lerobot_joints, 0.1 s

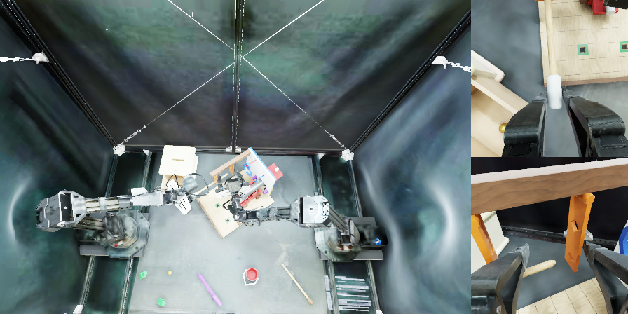R joints -7 33 8 -98 69 133, 256 25 143, 96 26 -14, 26 -97 0, 62. L joints 21 -18 52 21 23 -30, 149 178 117, 32 -47 -82, -82 -57 1, 14. Camera -209 9 1248, 44 -1 -90, 2 -100 2
{"right_j1.pos": -7.2, "right_j2.pos": 33.4, "right_j3.pos": 7.7, "right_j4.pos": -98.3, "right_j5.pos": 68.8, "right_j6.pos": 132.6, "right_grip.pos": 98, "left_j1.pos": 21.2, "left_j2.pos": -18.2, "left_j3.pos": 51.7, "left_j4.pos": 20.6, "left_j5.pos": 23.5, "left_j6.pos": -30.4, "left_grip.pos": 23}

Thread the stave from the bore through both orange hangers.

{"right_j1.pos": -7.2, "right_j2.pos": 33.4, "right_j3.pos": 7.7, "right_j4.pos": -98.3, "right_j5.pos": 68.8, "right_j6.pos": 132.6, "right_grip.pos": 100, "left_j1.pos": 22.2, "left_j2.pos": -16.6, "left_j3.pos": 50.0, "left_j4.pos": 20.2, "left_j5.pos": 22.9, "left_j6.pos": -29.5, "left_grip.pos": 16}
